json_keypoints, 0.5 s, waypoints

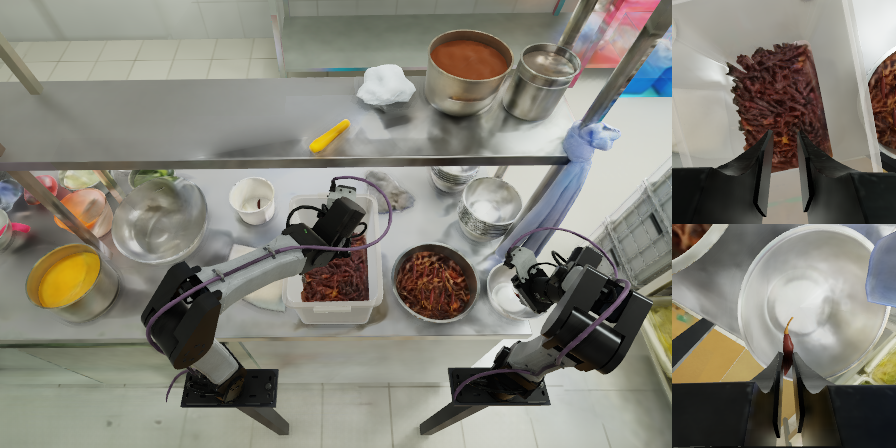R 212 -420 117, 42 20 -88, 61 -79 12, 9. L 307 55 259, 69 -16 -70, -22 -97 0, 23. Camera -171 48 1087, 54 1 -84, 0 -100 -2
{"right": {"points": [161.1, -443.8, 223.4, 203.4, -409.0, 115.6, 220.8, -431.5, 119.0]}, "left": {"points": [224.1, 74.1, 343.9, 302.4, 34.0, 259.5, 312.0, 75.9, 259.5]}}

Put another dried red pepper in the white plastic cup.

{"right": {"points": [164.1, -457.5, 229.0, 210.2, -421.4, 123.4, 227.3, -441.0, 127.5]}, "left": {"points": [212.7, -9.6, 346.6, 292.1, -47.6, 262.2, 300.8, -4.8, 262.4]}}
